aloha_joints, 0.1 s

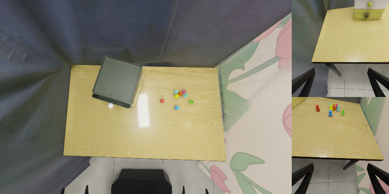R joints -6 9 -1 -85 0 -1 35, 605 -283 156, 83 -11 -55, -4 -99 14, 99. L joints 6 -9 0 87 0 1 -35, 609 281 169, 84 11 -52, 3 -99 -16, 99. Torso joints 0. Base. Camera 969 -56 752, 14 1 -99, 0 -100 -1
[0.103, -0.162, 0.000, 1.511, -0.001, 0.017, -0.607, 0.99, -0.098, 0.155, -0.013, -1.489, -0.008, -0.011, 0.610, 0.99, 0.000, 0.000, 0.000, 0.000]

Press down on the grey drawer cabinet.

[0.103, -0.162, 0.000, 1.511, -0.001, 0.017, -0.607, 0.99, -0.098, 0.155, -0.013, -1.489, -0.008, -0.011, 0.610, 0.99, 0.000, 0.010, 0.002, 0.000]
